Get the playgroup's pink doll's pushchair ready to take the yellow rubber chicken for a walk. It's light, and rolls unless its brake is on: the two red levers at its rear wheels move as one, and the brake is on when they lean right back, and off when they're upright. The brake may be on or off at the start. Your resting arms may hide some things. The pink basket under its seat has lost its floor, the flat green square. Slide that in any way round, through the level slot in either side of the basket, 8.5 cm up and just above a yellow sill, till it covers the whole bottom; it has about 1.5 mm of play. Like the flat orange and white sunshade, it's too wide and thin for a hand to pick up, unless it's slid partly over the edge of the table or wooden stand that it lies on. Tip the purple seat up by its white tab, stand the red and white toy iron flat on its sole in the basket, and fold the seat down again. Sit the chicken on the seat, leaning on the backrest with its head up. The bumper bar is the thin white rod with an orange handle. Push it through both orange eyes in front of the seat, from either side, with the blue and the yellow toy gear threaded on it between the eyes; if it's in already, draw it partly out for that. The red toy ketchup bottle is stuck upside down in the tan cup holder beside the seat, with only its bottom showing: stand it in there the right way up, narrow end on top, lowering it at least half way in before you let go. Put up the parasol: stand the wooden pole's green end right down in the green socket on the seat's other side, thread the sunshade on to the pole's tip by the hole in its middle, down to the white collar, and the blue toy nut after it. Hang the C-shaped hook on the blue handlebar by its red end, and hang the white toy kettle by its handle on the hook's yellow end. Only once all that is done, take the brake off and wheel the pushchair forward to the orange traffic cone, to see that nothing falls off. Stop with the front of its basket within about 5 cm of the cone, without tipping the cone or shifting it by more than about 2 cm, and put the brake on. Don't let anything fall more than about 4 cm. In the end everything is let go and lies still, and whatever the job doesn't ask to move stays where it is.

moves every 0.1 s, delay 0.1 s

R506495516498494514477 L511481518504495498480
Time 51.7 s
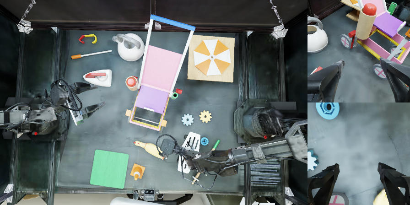C585 R540706217487599509467504406061 L457667273586535537545479413061

R512490533496489529477 L521461536507490497480
R504482550496488541487 L529447550509488495488
R496482562498491544500 L532443554509489495500
R490482567501497544500 L537446551506495496500
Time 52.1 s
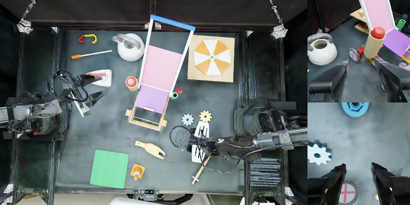C585 R543705229455589502480492402039 L463657283583531547553484417041

R488480569503502544500 L541447549503501496500
R496473558504506544500 L547448540499512495500
R504466552503511544500 L549447534496520493500
R505459555509513532500 L545441526499528493500
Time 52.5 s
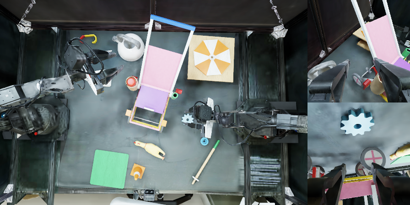C585 R540700250417555504485485402039 L478644299586529542548483414041

R503456562515514519500 L538434523502533492500
R492472554515511507500 L530432528509533496500
R481487544511508502500 L524432534516533499500
R474498527506504500500 L519445537519529506500
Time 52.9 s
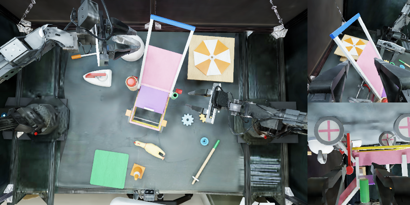C585 R539689268409534522475495403039 L493626309597525507511483402041

R473502516502502501500 L515459536519525511500
R482501509 L514483526516521519500
R489498505 L513500517513519525500
R494496503 L516507504509513519500
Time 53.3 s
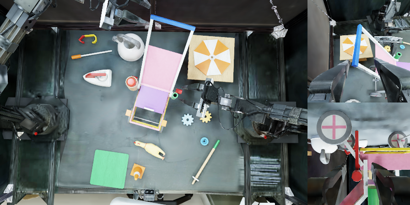C585 R533691273410535525473498404039 L502620321588544483482497402041

R496495503 L520509495507508511500
R497495503 L521504488504504503500
R497495503 L519500487502502499500
R496494504 L511492490502500497500
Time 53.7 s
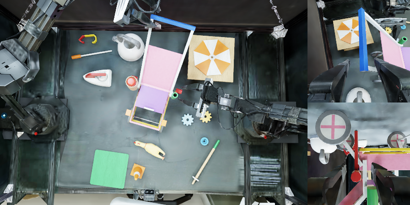C585 R533691273409535524473498404039 L509629322577559477473497404041

R497494505 L504485493502500496500
R497495504 L500482495502500496500
R497495504 L498479496502500496500
R497494504 L498480496502499496500
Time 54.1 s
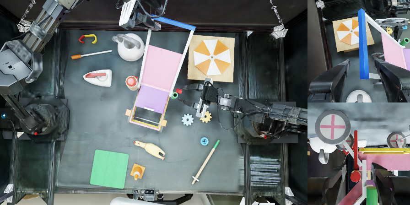C585 R533691273409535524474498404039 L511631321577560477473498404041

R497494504 L498479495502500496500
R497495504 L498479496502500496500
R497495504 L498479495502500496500
R497494505 L498478496502500495500
R497494504 L498478495502500495500
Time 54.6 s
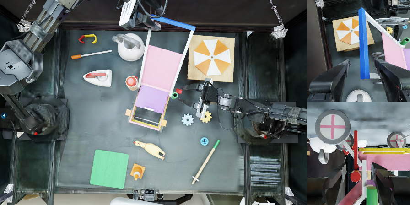C585 R533691273409535524474498404039 L511631322577560477473498404041

R497495504 L498478495502500495500
R497495504 L498479495502500496500
R497494504 L498478495502500496500
R497495505 L498479495502500496500
R497496505 L498479495502500496500
R497494504 L498479495502500496500
R497495504 L498479496502500495500
R497495504 L498478495502500495500
R497495504 L498479495502500496500
R497495504 L498480495502500496500
R497495504 L498480495502500496500
R497495504 L498478494502500495500
R497495504 L498479495502500496500
R497494505501501503500 L497479495502500496500
R497494504 L497478495502500496500
R497496504 L497479495502500496500
R498497504 L497479495502500495500
R498497504 L498478496502500495500
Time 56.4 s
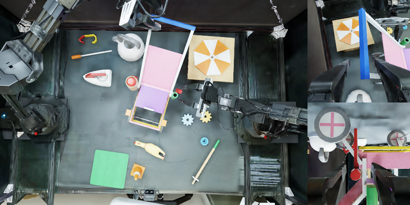C585 R532690273409533524474498404039 L511631322577560477473498404041

R498497504 L498479495502500496500
R498497504 L497479495502500496500
R498497504 L498479495502500496500
R498497504500501501477 L498479495502500495474
R498498504500501501477 L498479495502500496474
